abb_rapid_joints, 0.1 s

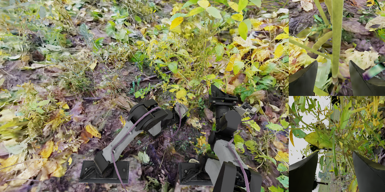R joints -17 55 8 52 -9 83, 320 -266 326, 99 -14 8, 6 -14 -99, 57. L joints -50 143 52 83 7 1, 319 -186 79, 53 -84 -13, -84 -54 0, 51. Camera -133 31 981, 54 3 -84, 2 -100 -2
T_ROB_R: MoveAbsJ [-17.3,55.4,8.3,51.5,-9.3,82.8], vmax, fine, tool0;
T_ROB_R: g_MoveTo 56.8;
T_ROB_L: MoveAbsJ [-50.4,142.6,52.3,82.6,7.2,0.7], vmax, fine, tool0;
T_ROB_L: g_MoveTo 50.5;

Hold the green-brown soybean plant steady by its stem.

T_ROB_R: MoveAbsJ [-17.4,55.4,8.3,51.9,-9.4,82.8], vmax, fine, tool0;
T_ROB_R: g_MoveTo 55.7;
T_ROB_L: g_MoveTo 49.6;
